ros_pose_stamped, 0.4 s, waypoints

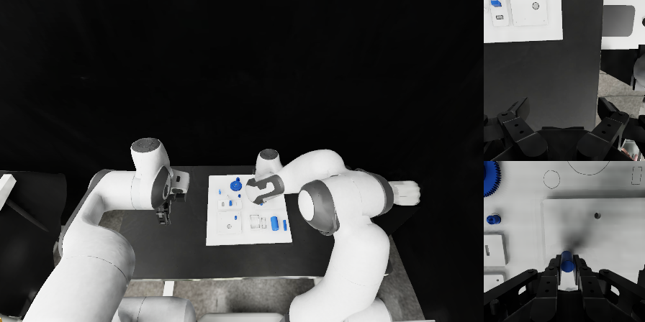R 528 -111 59, 0 -1 -100, 2 -100 1, 15. L 331 247 307, -2 1 -100, -100 1 2, 85. Camera -111 21 1093, 65 -3 -76, -2 -100 2
right_pose: {position: {x: 0.5285, y: -0.1110, z: 0.0592}, orientation: {x: 1.000, y: 0.009, z: 0.001, w: 0.003}}
right_gripper: {position: 0.0150}
left_pose: {position: {x: 0.3313, y: 0.2465, z: 0.3073}, orientation: {x: 0.703, y: -0.711, z: -0.009, w: 0.002}}
left_gripper: {position: 0.0850}

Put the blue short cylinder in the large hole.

right_pose: {position: {x: 0.5264, y: -0.1109, z: 0.0727}, orientation: {x: 1.000, y: 0.008, z: 0.001, w: 0.002}}
right_gripper: {position: 0.0000}
